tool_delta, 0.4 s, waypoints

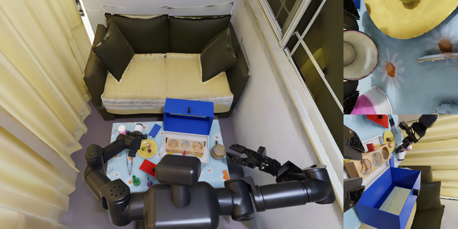R 351 1144 490, -78 34 53, 56 0 83, 31. L -248 1370 724, -11 78 62, -97 -21 10, 79. Camera 1392, 1 84 55, 100 -1 0

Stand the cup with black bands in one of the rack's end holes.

R500500500500500500501 L500500500500500500482
